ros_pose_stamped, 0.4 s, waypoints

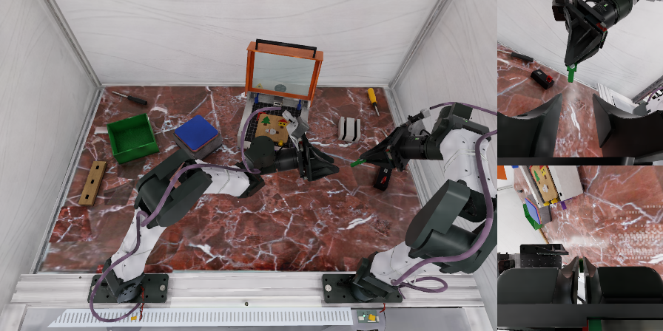R 305 -321 189, 47 56 -69, -40 -56 -73, 6. L 284 -223 188, 12 -98 16, -86 -2 50, 41. Camera -120 2 857, 51 -1 -86, 0 -100 1
right_pose: {position: {x: 0.3053, y: -0.3214, z: 0.1888}, orientation: {x: -0.871, y: 0.291, z: -0.146, w: 0.369}}
right_gripper: {position: 0.0057}
left_pose: {position: {x: 0.2837, y: -0.2235, z: 0.1881}, orientation: {x: 0.581, y: -0.286, z: 0.418, w: 0.638}}
left_gripper: {position: 0.0412}

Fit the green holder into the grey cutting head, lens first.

right_pose: {position: {x: 0.2978, y: -0.3071, z: 0.2015}, orientation: {x: -0.848, y: 0.311, z: -0.107, w: 0.415}}
right_gripper: {position: 0.0000}
left_pose: {position: {x: 0.2842, y: -0.2223, z: 0.1897}, orientation: {x: 0.578, y: -0.288, z: 0.415, w: 0.641}}
left_gripper: {position: 0.0419}
